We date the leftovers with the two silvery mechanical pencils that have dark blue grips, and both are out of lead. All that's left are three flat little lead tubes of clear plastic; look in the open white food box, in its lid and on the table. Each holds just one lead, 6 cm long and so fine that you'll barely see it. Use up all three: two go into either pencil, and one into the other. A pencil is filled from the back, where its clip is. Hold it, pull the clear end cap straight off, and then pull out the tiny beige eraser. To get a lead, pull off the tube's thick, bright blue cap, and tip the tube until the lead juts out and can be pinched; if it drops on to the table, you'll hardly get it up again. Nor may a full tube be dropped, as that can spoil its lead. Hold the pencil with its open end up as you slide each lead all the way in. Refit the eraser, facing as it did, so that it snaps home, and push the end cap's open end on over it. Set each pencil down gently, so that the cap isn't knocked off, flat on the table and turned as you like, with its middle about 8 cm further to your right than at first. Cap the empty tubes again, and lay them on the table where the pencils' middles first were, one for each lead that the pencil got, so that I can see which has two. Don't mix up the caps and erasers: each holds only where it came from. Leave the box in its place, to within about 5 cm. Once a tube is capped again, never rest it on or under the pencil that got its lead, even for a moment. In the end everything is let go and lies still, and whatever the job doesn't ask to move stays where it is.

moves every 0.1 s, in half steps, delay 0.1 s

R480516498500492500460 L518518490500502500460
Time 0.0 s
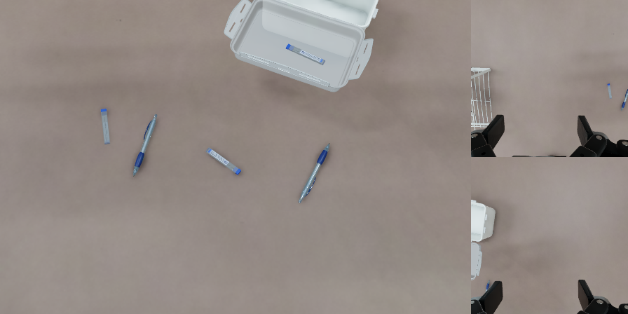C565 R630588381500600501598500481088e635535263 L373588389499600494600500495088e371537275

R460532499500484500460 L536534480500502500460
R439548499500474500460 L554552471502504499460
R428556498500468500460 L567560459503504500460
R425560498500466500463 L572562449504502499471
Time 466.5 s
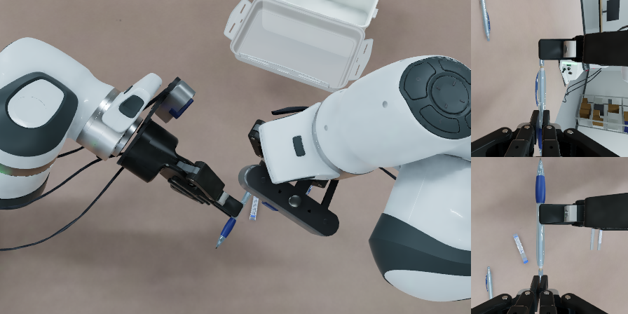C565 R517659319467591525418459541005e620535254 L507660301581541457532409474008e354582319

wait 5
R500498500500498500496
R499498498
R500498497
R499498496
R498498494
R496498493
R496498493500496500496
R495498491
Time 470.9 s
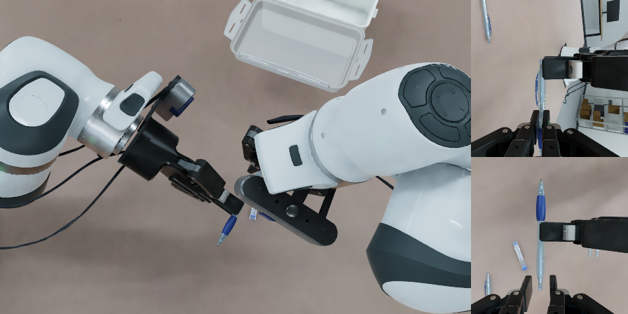C565 R515658315466591524417459539025e620535253 L508660302581541458532409474008e354583319

R574506594503516495500 L498500494
R573508587502518493500 L498500494
R589512572505528491493 L498500494
R602514556505538488493 L498500494
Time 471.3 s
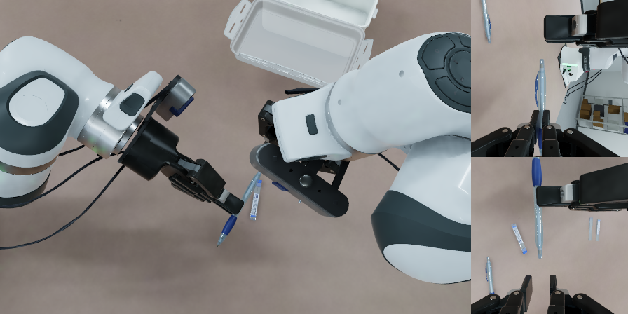C565 R521657325467591526420459543025e622535254 L508660302581541458533409474008e354583319

R586514540505534491493 L498500494
R595514535505538491500 L498500494
R602514534507544489500 L498500494
R615514537507552486500 L499500496
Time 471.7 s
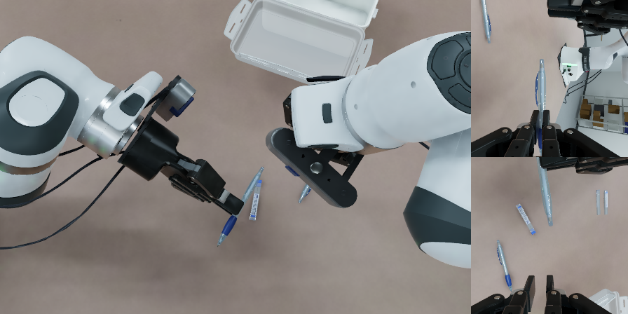C565 R531658329476591532427461556018e625534254 L508660302581541458532409474008e354583319

R621514542510556487500
R624514542510554487500 L492504509504498507500
R623514540508554488500 L488510520507498515500
R599514534505540491500 L487510522509498516500
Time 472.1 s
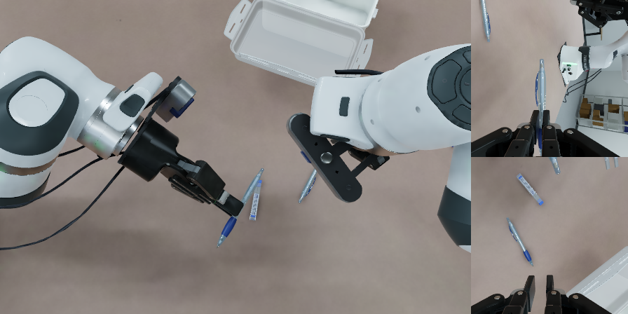C565 R545660333491592539442463572018e628534252 L507660302581541457533409474008e354582319

R598516533504536492500 L483514533511498525500
R602520534500532494500 L481518540513498528500
R613524535499534493500 L479520546516498534500
R594518531500526494500 L485516541513498528500
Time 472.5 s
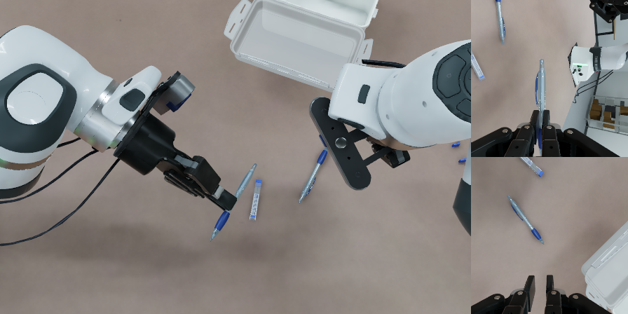C565 R557662336500592539454465582018e630533251 L505662305577550460540413471008e357574315

R597520531496524495500 L486514543513498528500
R600524528493522498500 L486514546514498530500
R611530529489524499500 L484516553514498530500
R596526524489518499500 L487512547513498525500
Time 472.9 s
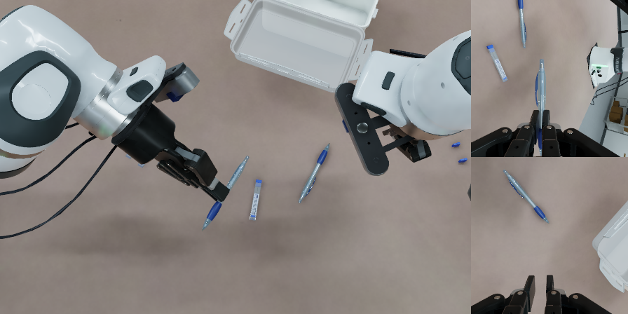C565 R568664339506593536464468588018e632533251 L502665309570562463551421465008e363562309

R596528524486514502500 L489512549513496525500
R597530523483512504500 L486512548515496527500
R606534523480512507500 L483514551514496530500
R592530522485508504500 L488510544512498524500
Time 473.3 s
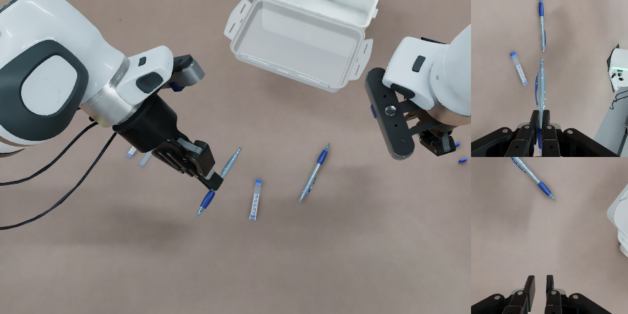C565 R580668341508596527471476593018e633533252 L499668315561572468561431461008e370555302

R592532522484508506500 L487506547513498525500
R592536522482508507500 L486508548512496527500
R602540524480508507500 L483512551514496530500
R589536525484506503500 L488508542512496524500
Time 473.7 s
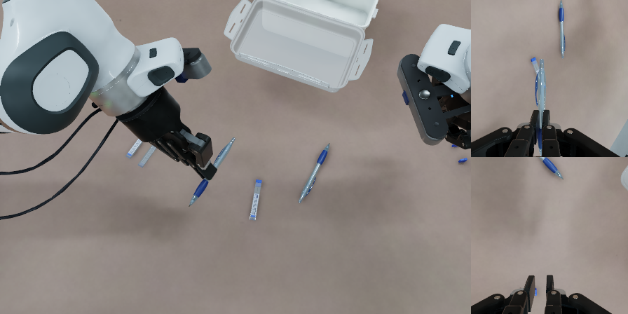C565 R589670343505598519475483595018e635533253 L497670319553580472568440457008e377550296

R593542526483508501500 L488506542512496524500
R597550525480508501500 L486508543511496525500
R608558529477508501500 L480514548512496529500
R592550532483508499500 L487510540508498522500
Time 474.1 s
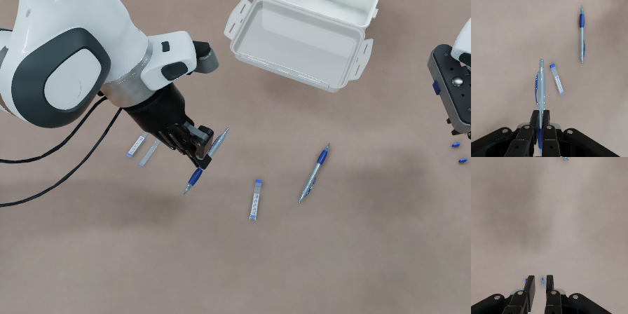C565 R600674343499600508478492597018e636534255 L493672326541589480576455453008e384546291

R581566537486506496500 L483514545512498527500
R566582536489506493500 L477522553516496534500
R553598532492504491500 L469530565519496541500
R550606534497502490500 L470532570519496544500
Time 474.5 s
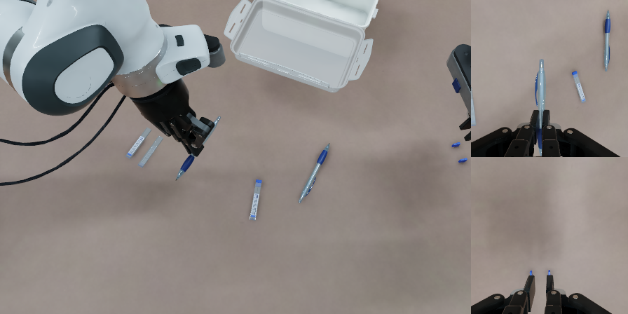C565 R607681344495600501480498598018e633535261 L490674333527596488582471451008e390546288

R544586534498502488500 L473542567518496543500
R539562530498502488500 L475554563516496541500
R536538530499502490500 L486576543509496529500
R533522530502502493500 L498594525501498517500
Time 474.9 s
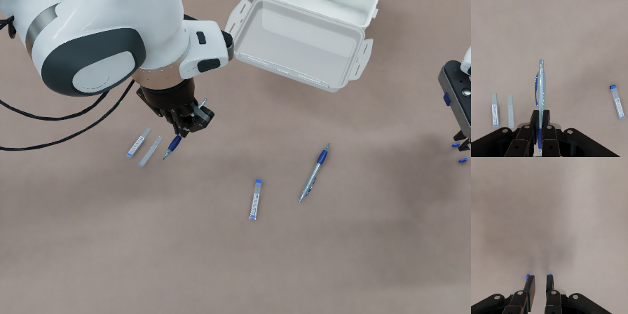C565 R609690344497600499481501598018e625537269 L484677343505600500586496450008e396547287

R532516528503502495500 L505594512496498508500
R532516525503502495500 L505592506495498504500
R531516521 L508582506
R521516516 L512572505
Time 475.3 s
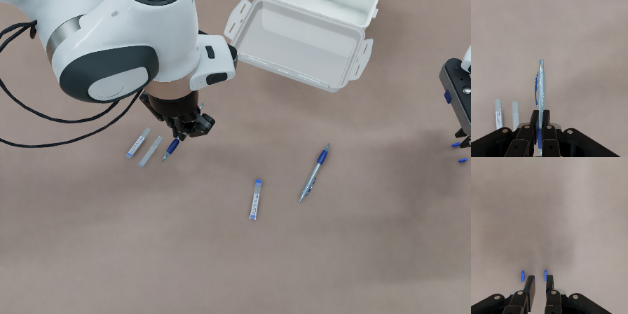C565 R611691347498600500481500598018e624538271 L483685344499600502587502451008e400551290

R511512509 L513560503
R501506504 L513556503
L513552503
R497496497 L511550504
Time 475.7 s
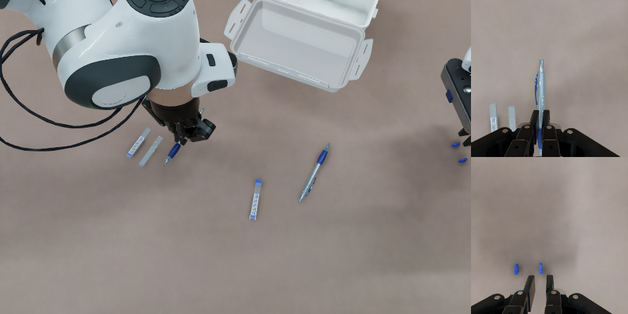C565 R614693348500600500482500598018e623539273 L483689345499600502587502451008e402553292

R497494497 L510550502
R499494496 L510552502
R499494496 L510552502
R499494496 L511550501
